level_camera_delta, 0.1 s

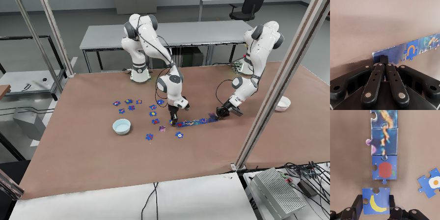R 58 951 908, 0 100 -3, 21 -3 -98, 44. L 377 971 958, -56 82 -8, -82 -57 -11, 0. Camera 987, 0 68 73, 100 0 0

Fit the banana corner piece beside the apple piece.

R509513488502502501460 L499505500500500500499
